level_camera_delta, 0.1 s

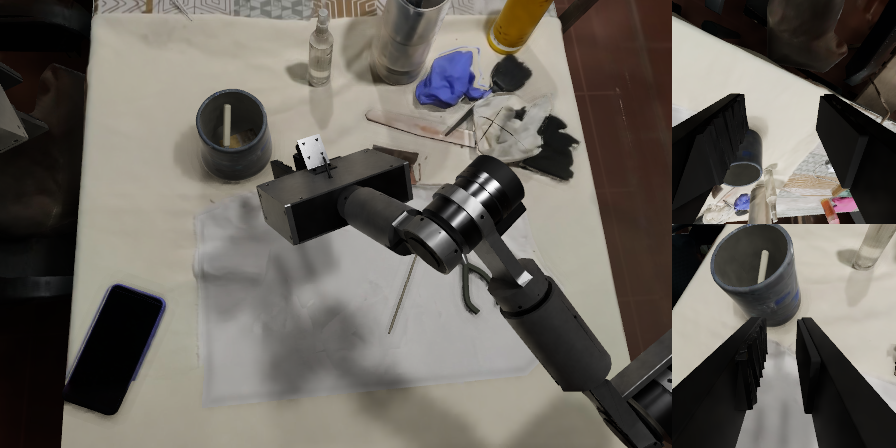R -15 651 267, -41 75 52, 89 19 42, 21. L -311 562 298, 1 97 25, -49 -21 85, 51. Camera 770, 6 96 29, 100 -6 0

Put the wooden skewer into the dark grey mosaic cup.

R537516476481519497499 L500500500500500500499
